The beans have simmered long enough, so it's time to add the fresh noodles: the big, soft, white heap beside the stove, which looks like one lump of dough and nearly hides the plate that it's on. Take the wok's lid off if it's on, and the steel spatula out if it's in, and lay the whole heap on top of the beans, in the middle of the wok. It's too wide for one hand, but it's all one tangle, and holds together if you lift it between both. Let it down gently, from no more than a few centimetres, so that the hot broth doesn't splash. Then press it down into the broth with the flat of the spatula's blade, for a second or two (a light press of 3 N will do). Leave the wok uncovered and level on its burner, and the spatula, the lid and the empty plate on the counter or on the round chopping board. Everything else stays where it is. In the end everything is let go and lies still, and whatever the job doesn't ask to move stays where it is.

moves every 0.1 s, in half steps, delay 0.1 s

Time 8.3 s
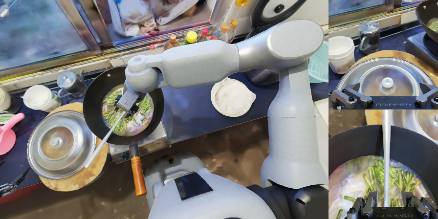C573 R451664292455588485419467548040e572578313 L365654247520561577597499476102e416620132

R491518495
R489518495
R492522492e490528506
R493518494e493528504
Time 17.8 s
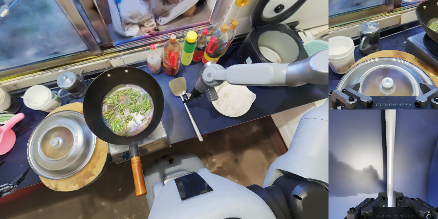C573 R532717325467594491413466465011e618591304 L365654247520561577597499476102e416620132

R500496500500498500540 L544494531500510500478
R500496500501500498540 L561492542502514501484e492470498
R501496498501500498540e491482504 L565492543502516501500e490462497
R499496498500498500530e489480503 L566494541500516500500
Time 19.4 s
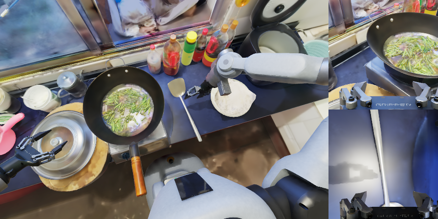C573 R538696323462592489410461482079e627577295 L404649273542559569585499448080e406608139

R525476492493512502500 L547496525500510500500
R525476492493512502500 L547496525500510500500
R528470487491518504500 L558494532500514500500
R532464488491520504500 L571494536500516500500
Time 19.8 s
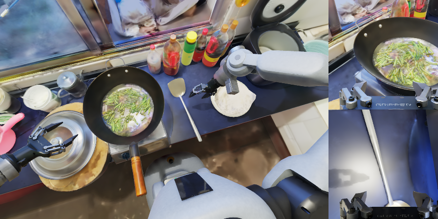C573 R543690322459590489409458495079e633574289 L414648279548559565581500441080e402607144

R524476490493512502500 L548496523500510500500
R523476492493512502500 L548496523500510500500e481482526
R528472489491518504500 L556496530500512500500e476480535
R534468491490520506500 L572496532500516500500
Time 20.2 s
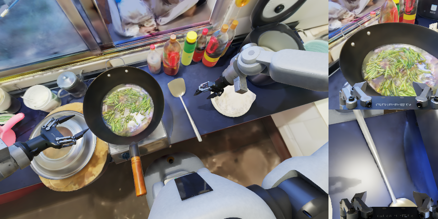C573 R548684321455589489411456508079e639573282 L425647285553559561576500435080e397605150

R524478490493514504500 L548498521500510500500
R525480492493514502500 L549500519500512500500
R530476489491516504500 L557500526499512502500
R535474493491520504500 L571498530499516502500
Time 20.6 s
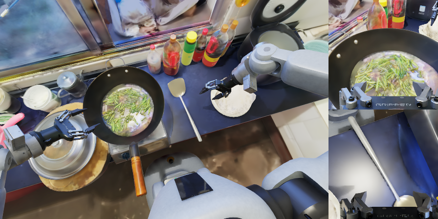C573 R553678319452587489413454521079e646575274 L435646290558559556570500428080e392603158

R525484492493514502500 L551498518500512500500
R524484494495514505500 L549500519500510500500
R531482492491518504500 L558500524499512502500
R537480494490520506500 L574500526498516501500
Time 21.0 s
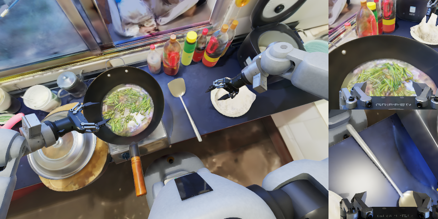C573 R559674318448585490418454534079e651579266 L446646295562560551563501423080e388601168

R524486496495512503500 L549500518498510499500
R526490497495514505500 L547500517499508502500
R535488495491518504500 L556502522499510502500
R539488494490522506500 L575502521499516502500
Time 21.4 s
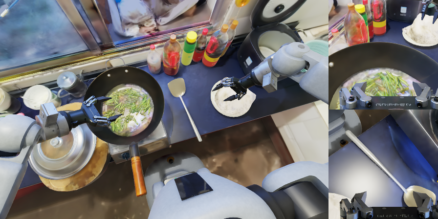C573 R565671317446584492423455545079e657587258 L458646299565561546557501418080e385599178

R525488499495514505500e517570459 L548502513499510502500
R523490498494514507500 L548502515499508502500
R537490500493518504500 L559504520499510502500
R542490499490522506500 L573504520499514502500
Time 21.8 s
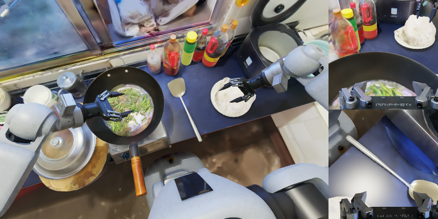C573 R572669316443582493430456556079e660602249 L469646303567562541551502414080e383597190

R526490503495516505500 L546504515500508500500
R527494501495516505500 L545504516500508500500
R538496498493518504500e501530465 L556504522501510502500
R544498498490520506500e502520461 L573504522501512502500
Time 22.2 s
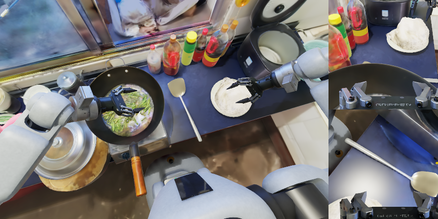C573 R578666316440580497439457567079e660615241 L481647307570562536544502410080e383595202

R536502497493514502500 L546502515499508502500
R536504497493516504500 L546504515499508502500e509476550
R542504497491518504500e502506469 L557504520501508502500e514472562
R549504497488522505500e503496466 L569506519503510505500
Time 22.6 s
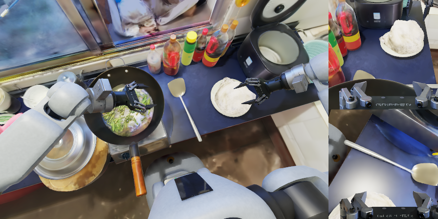C573 R585666316437578499449459576079e660619235 L493648310571563531538503407080e384592215

R536504497491516502500 L546504515501506502500
R538506496493514502500 L546504515501508502500
R543504495491518504500 L557506520501508502500
R551504497488522505500e504486470 L572506518503510503500e532470573
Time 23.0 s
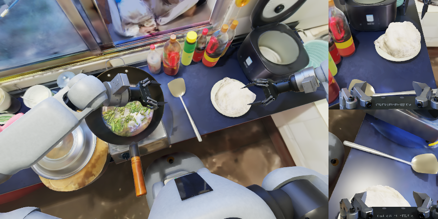C573 R593666316436577502459463583079e661619230 L504649313571564528532506405080e388589227

R534504499493514502500e508468479 L546504513501506502500e525468546
R538510498492514500500 L544510514501506502500
R540510496491518504500 L554516521503508503500
R548510499488522505500 L569520519501510502500
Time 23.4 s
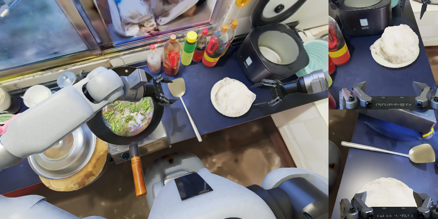C573 R600666316434575506470467590079e661617226 L516650316572565525526508404080e394585239

R534508499493514502500e504472485 L543512516501506502500e532480544
R532510503493514502500e508462488 L541516517502506501500e534480542
R540516498489516501500 L550524522503506503500
R546520500489522503500 L563534519503508503500
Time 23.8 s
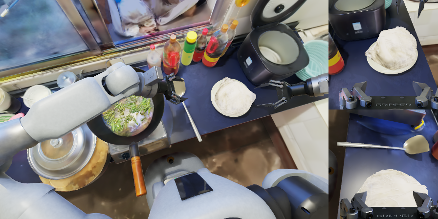C573 R607667317433574510482471594079e661614223 L527654319572566521520510403080e401583249

R531512500493516502500 L542522513501506502500
R531516502491514502500e504470495 L537528516501504502500
R534518505491518504500e506462500 L544536520503506503500
R545528504487520503500 L556546515503508503500
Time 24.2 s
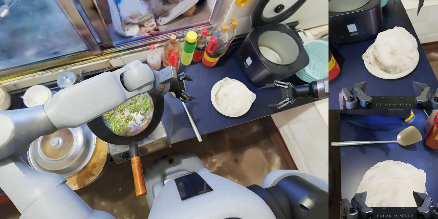C573 R613669318432572514495476597079e662612221 L537660322572567519515512402080e409584259

R531520500491514502500 L535532516
R528522504491514502500 L531536515502504501500e535506530
R531526508491518504500 L538546519502506501500e544510535
R537534508489520503500e502474507 L545558518501508502500
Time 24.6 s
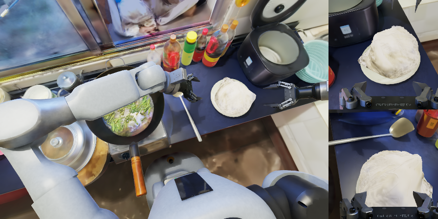C573 R619673320432572518507482598079e662609221 L546667324572567517511513401080e417586266

R526524505491514502500e504472507 L527540516
R526528505491514502500 L525542515501502502500
R528534512491518504500 L533550517503504503500
R532542511489518503500 L540560513503506503500
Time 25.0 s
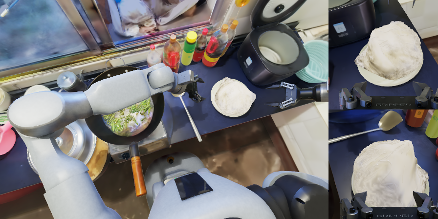C573 R624678323433571522519488597079e663606222 L553676326572568515507515401080e425590272

R523530506491514502500 L525542515
R519528505492512500500 L519536515502502501500
R515526506493510502500e502484517 L519532514
R515526506493510502500e501484519 L518534509499502502500e531506515
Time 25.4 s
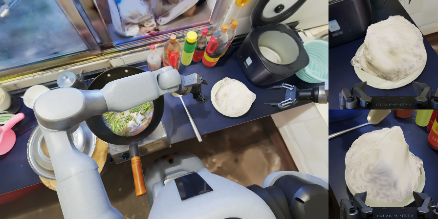C573 R628683326434570525530494595079e663605224 L559685329572568514504516401080e433595277

R514524502494508500500 L514526508e528500512
R510518501496506499500 L510518509502502501500
R508516502496504499500 L508514508
R506514502 L507516506
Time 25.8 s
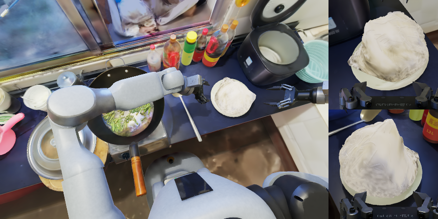C573 R631686327435571527535496594079e663603227 L562689330572568513502517401080e437596279

R506512500496504501500 L507514504
R506510500 L505512504
R506512500 L506510502502502501500
R506512502498502499500 L505510504
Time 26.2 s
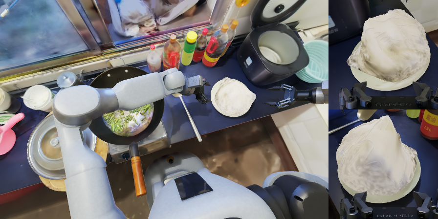C573 R632688328435571527537498593079e663603228 L563692330572568513501517401080e439598280

R504510499 L503508503
R503506497 L501506502
R501504496 Le508492502
R501504496 Le506492502
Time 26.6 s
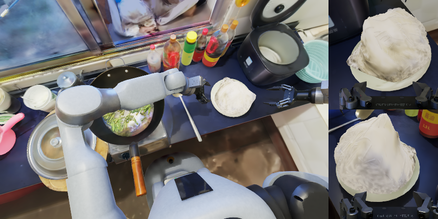C573 R632689328435571528538498593079e663603229 L564693330572568513501517402080e440599280

R501504496
R501504496
hold
hold
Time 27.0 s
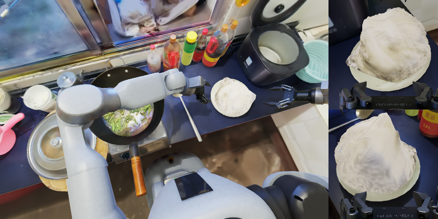C573 R632689328435571527538499593079e663603229 L564693330572568513501517402080e441598280

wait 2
R485514500500502500500 L513514497
R471528498 L528528497498498501500
R458538493498502501500 L538540492
R460536493 L533538494498496501500
R465532492499502502500 L525534499
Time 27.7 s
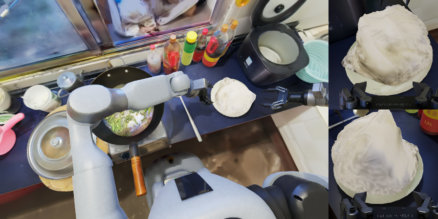C573 R628695328436571529540499592079e663602230 L569699330571569513502517401080e446601282

R472526495 L522526496
R481516495 L513516499
R486512498 L506516500
R487514501 L506516500
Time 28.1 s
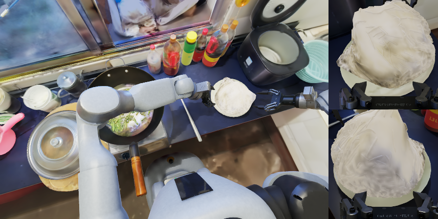C573 R624700327436571530541499591079e663602231 L573703330571569514503516401080e449605282

R488514497 L507518498
R490512497 L507514498
R492510500 L504512499500498500500
R492510500 L504512499e512496503
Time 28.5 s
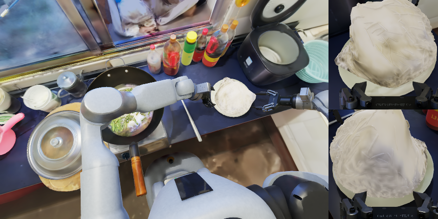C573 R622702327436571530541499591079e663602233 L574706330571569514504516401080e451607283

R494510500 L505512497e514496504
R494510498 L504510499
R496506499 L502506501
L501504498
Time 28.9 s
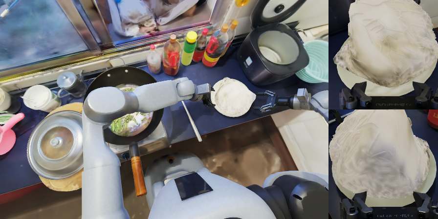C573 R621704327436571529541499591079e663601234 L575708330571569514504516401080e452607283

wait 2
R496498501
R491498502
R487498501 L502500499
R483500502
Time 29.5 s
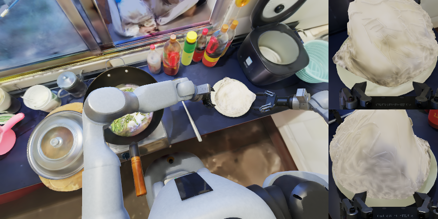C573 R620705327436571529541499591079e663601234 L575708329571569514504516401080e453607283

R481498501 L504500499
R479498501
R481498501 L504500499
R482498499
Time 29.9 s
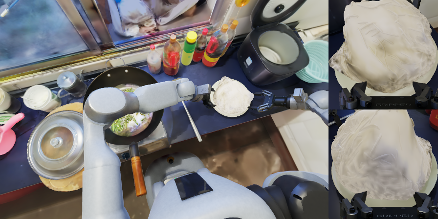C573 R617705328436571530541499591080e663601234 L575709329571569514504516401080e453608283

R480498499 L504498499
R477498500 L507498498
R480496499 L512498495
R478496498 L514496494
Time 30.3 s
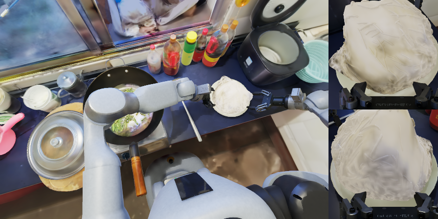C573 R616705328437571530542499591080e663601234 L575709330570570515504517401081e452609283

R480496497 L514496494
R480494497 L515494492
R478494496 L515494490
R478494496 L517494490
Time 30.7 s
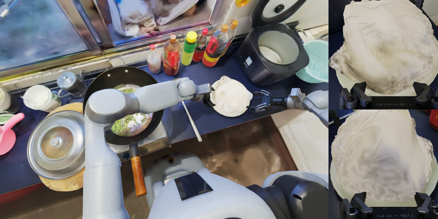C573 R616705328437571531542499591081e663601234 L575709331570570515505517402081e452610283

R478494496 L517494490
R478494496 L515494490
R478494496 L516494488
R480494497 L516494488
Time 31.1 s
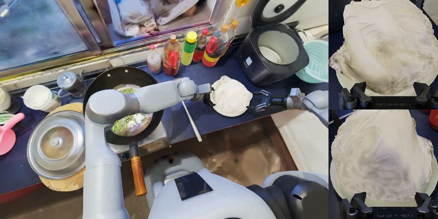C573 R615705329437572531542498591081e663601234 L575709331570570515505517402081e452611282

R481494495 L516494488
R479494494 L516494488
R481494495 L516494488
R481494495 L516494488
R478486496 L514486487
R474480495 L514480487
R464456494 L510454486
R457434497 L510430486
R441404503504494507500 L498400485500498492500
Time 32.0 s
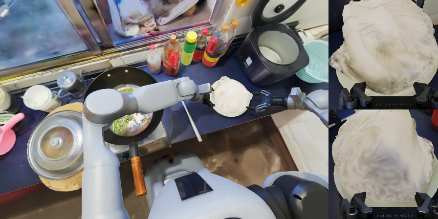C573 R614702327438572530543500590081e663602231 L573706330569571515505516401081e450608282

R429390501504490509500 L489384478501496490500
R417384502506484510500 L480380474501494490500e439430481
R413388501506482510500 L477382469500492492500e438430477
R405392497506478510500 L473386464500492492500
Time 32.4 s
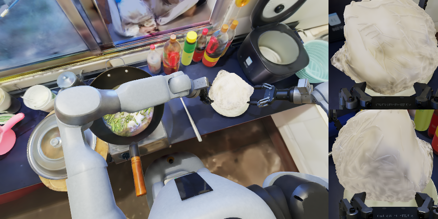C573 R605683329435570528539500592081e663604224 L565688329568570520512516402081e438597279

R404394495504478509500 L471384463503492490500
R400396495504476509500 L468386464503490490500
R396396494503476511500 L466388464503490490500
R389402490503476511500 L461394462503490490500e438440446
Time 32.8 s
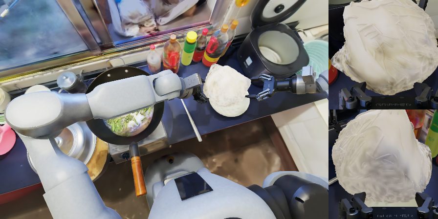C573 R592665330430567523530499595082e663604227 L552671326567569527523516404081e423587270

R383408487501474511500 L455398461503490490500e440436438
R388428484502476509500 L459418462502494492500
R398442480500478506500 L466436464502496492500
R404450478500480506500 L470444465502496492500
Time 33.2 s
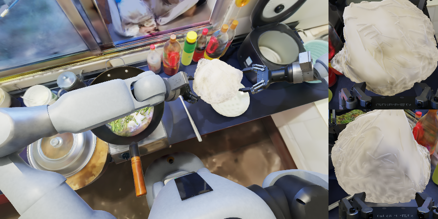C573 R576652331425565516520499598082e663603235 L537657322564568535533516407081e411577258

R429462481500484506500 L493456473504500495500e484462467
R429470479500484506500 L490462475504500495500e487458465
R415470479498482506500 L474462472502498492500
R401466477499480504500 L459462468502496492500
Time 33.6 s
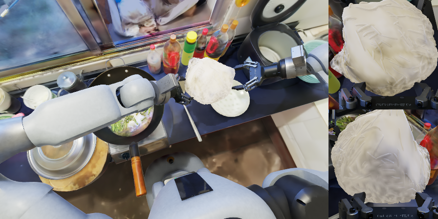C573 R566647331424564511514499599082e662602242 L528652320562568539539516409082e404572249

R432474477501486504500 L486470474502500494500
R430482475501486504500 L486476474501502496500e487476463
R416484475499486504500 L471478471502500494500e479476447
R401484475499482504500 L456480469502496494500
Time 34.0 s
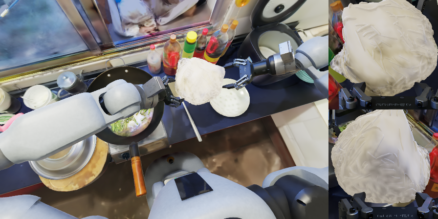C573 R554644331423563507508499600082e660600250 L517649317560568542543516411082e398570239

R432488475499486504500 L486482474
R433490471499488504500 L486484474501502496500
R417488469499488504500 L469482471501502496500
R403488467498484501500 L456486469501500496500e475498431
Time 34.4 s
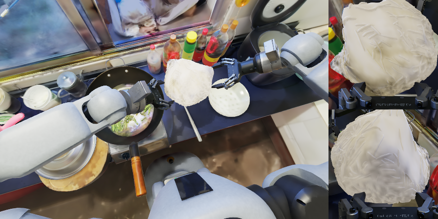C573 R543644330422563504504499600082e658597258 L506649315558568545548517414082e393570228

R433488471498486501500 L486486475e492486461
R436488470499488502500 L486484475501504496500
R422488468499490504500 L470482473502502494500
R406488466499488502500 L456486469501500496500
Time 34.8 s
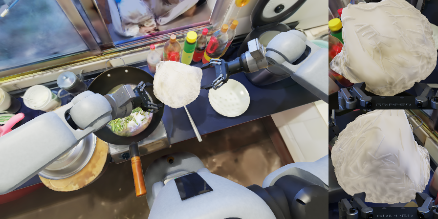C573 R531644329423564501500499600082e654595266 L495649312556568547550517415082e389571218

R436488468499490502500 L486486475
R436486468499490502500 L486486475e494500461
R421486464498490501500 L469486471501504496500e491510444
R407486462499488502500 L456486469
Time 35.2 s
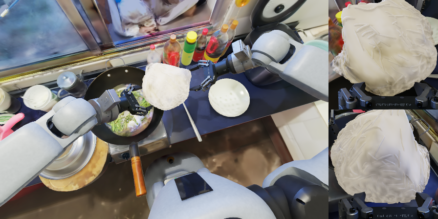C573 R520645327424565499498499600082e649593274 L484649309555569548552517416083e386574206

R436484468501490504500 L485486477
R439484467499492502500e470474533 L485486477499504496500
R423484462499492502500e459468543 L469486471
R410484459502490501500 L455488469499504498500
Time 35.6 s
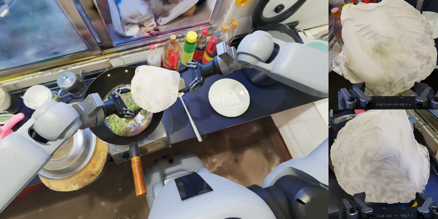C573 R508645324424565497496500600082e643590282 L473649307553569548553517417083e385580196

R441486467499492502500 L486488475e499516466
R441484467499494502500 L485488477501506496500
R425486463499494502500 L470488473501506496500
R409484461502492501500e437460549 L456490471
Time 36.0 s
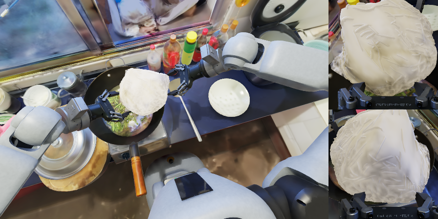C573 R497645321426567497495500600082e636586290 L462649303552571548553517417083e384587187

R439484467501494502500e455458529 L485488479499506496500
R442488470502494501500 L485494479501506498500
R427494464500494500500 L470498473500506500500
R413498462500492500500 L458504470
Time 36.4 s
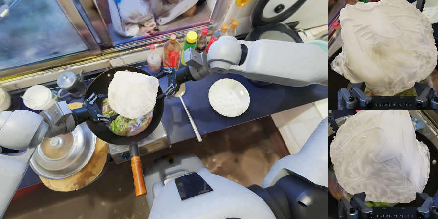C573 R486646318428569497495500600082e627580296 L451650300551572548553517417083e384595180

R441490472501494502500e450468524 L487496480499506496500
R451506474499494502500e451466520 L496512484499506498500
R445526473500494500500 L488532482498506499500
R440536469501494498500 L485544477496504499500
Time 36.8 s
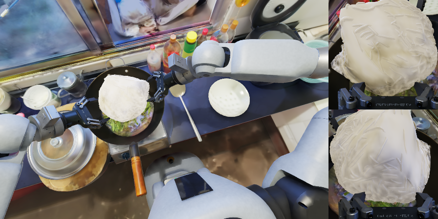C573 R477651316430571497495499600082e616576302 L442654298549573547554517417083e385602176

R457514474 L503522482
R474510481e469482508 L520516489501506498500
R480516482499496502500e472480505 L527522493501506498500
R482518481 L527528491499506498500
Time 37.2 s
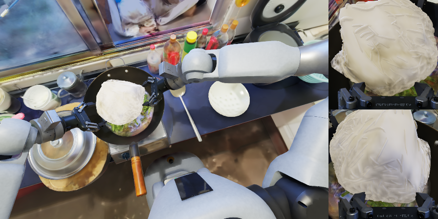C573 R472659314432573497494499600082e609576305 L437661296547575546554517418083e386605174

R482510483 L529520491501508498500
R482506483499496504500 L529512493501508498500
R479500484499496504500e478488504 L525512492
R478494484498496506500e479484502 L523510492501504498506
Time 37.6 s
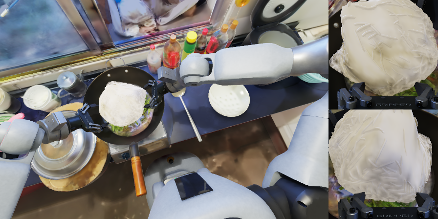C573 R473665314434575497494499600083e606576307 L438666296547576545553517417084e386604175

R477490485500496506500 L521508491
R478490488500496506500 L521508491
R478488488500496506500 L523508492
R478490488498496506500 L522508494
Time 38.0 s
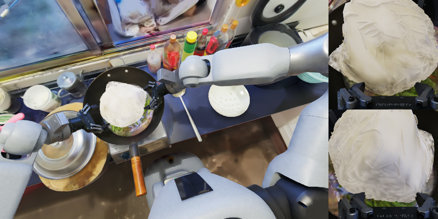C573 R473667314434575497494499600083e604574307 L438669296546576545553517417084e386604175

R478488488498496506500 L522506494
R476484487500496506500 L522500494
R476480487500496506507e489490501 L521498493
R476480487500496506500 L521496493
